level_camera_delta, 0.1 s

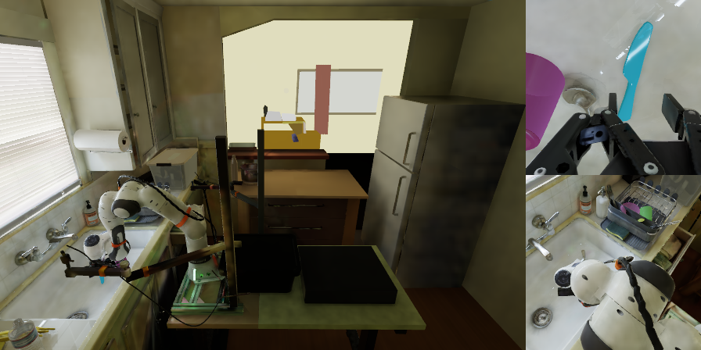R -985 1123 1265, -30 89 34, -76 0 -65, 47. Camera 1177, 0 37 93, 100 0 0

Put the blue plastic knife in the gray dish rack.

R499502501500500500499
